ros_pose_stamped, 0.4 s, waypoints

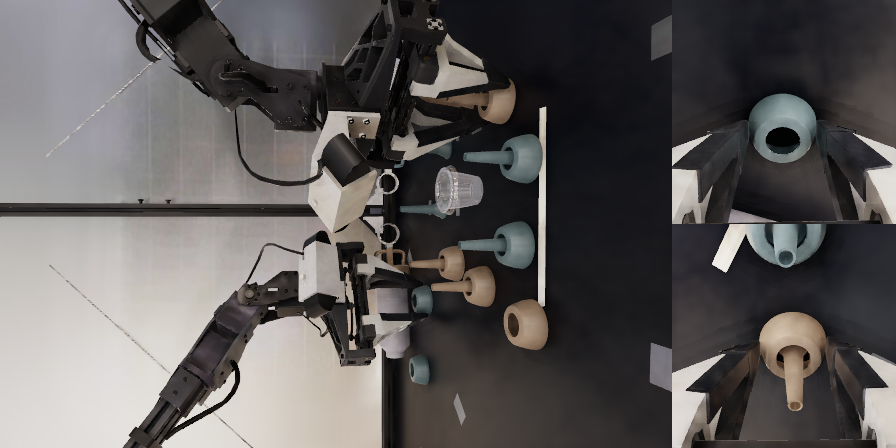R 58 -91 19, 0 1 -100, 86 51 1, 36. L 257 114 16, 0 0 -100, -50 87 0, 36. Camera -311 7 198, 99 2 -14, -14 0 -99
right_pose: {position: {x: 0.0581, y: -0.0911, z: 0.0193}, orientation: {x: -0.496, y: -0.868, z: -0.007, w: 0.001}}
right_gripper: {position: 0.0360}
left_pose: {position: {x: 0.2567, y: 0.1143, z: 0.0157}, orientation: {x: -0.258, y: 0.966, z: -0.001, w: 0.001}}
left_gripper: {position: 0.0364}

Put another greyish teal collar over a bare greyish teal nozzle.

right_pose: {position: {x: 0.0578, y: -0.0944, z: 0.0155}, orientation: {x: -0.496, y: -0.868, z: -0.002, w: -0.001}}
right_gripper: {position: 0.0537}
left_pose: {position: {x: 0.2567, y: 0.1141, z: 0.0159}, orientation: {x: -0.258, y: 0.966, z: -0.001, w: 0.002}}
left_gripper: {position: 0.0266}
